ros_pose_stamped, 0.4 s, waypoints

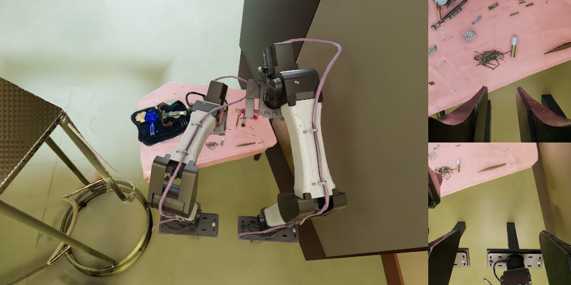R 275 -85 302, 48 1 -88, 1 -100 -1, 87. L 314 68 119, 44 -8 -89, -9 -100 5, 31. Camera -136 42 906, 46 3 -89, 7 -100 0
right_pose: {position: {x: 0.2747, y: -0.0850, z: 0.3020}, orientation: {x: -0.969, y: -0.001, z: -0.245, w: 0.005}}
right_gripper: {position: 0.0870}
left_pose: {position: {x: 0.3143, y: 0.0677, z: 0.1186}, orientation: {x: 0.973, y: -0.038, z: 0.227, w: 0.033}}
left_gripper: {position: 0.0313}

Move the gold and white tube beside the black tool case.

left_pose: {position: {x: 0.3347, y: 0.0364, z: 0.0527}, orientation: {x: 0.982, y: -0.045, z: 0.182, w: 0.020}}
left_gripper: {position: 0.0265}
